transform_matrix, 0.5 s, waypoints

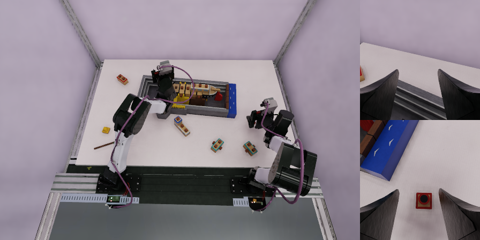R 333 -345 74, 89 26 -37, 28 -96 -2, 61. L 557 141 169, 92 35 17, 35 -94 0, 60. Camera -168 6 935, 48 2 -88, 2 -100 -2
right matrix: 0.362 0.277 0.890 0.333 0.089 -0.961 0.263 -0.345 0.928 -0.016 -0.372 0.074; gripper: 0.061
left matrix: -0.156 0.352 0.923 0.557 -0.057 -0.936 0.347 0.141 0.986 0.002 0.166 0.169; gripper: 0.060

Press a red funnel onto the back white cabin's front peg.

right matrix: 0.342 0.238 0.909 0.333 0.083 -0.971 0.223 -0.350 0.936 -0.001 -0.352 0.073
left matrix: -0.157 0.352 0.923 0.557 -0.055 -0.936 0.347 0.141 0.986 0.003 0.166 0.169
